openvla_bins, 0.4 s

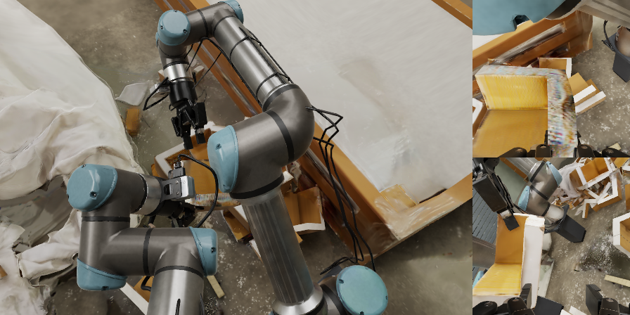R -112 -37 956, 24 97 -8, -60 22 77, 60. L -91 104 821, 45 20 87, 12 95 -27, 21. Camera 1257, 0 -51 -86

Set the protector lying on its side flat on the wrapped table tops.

162 95 218 172 75 141 175 128 128 128 128 128 128 0
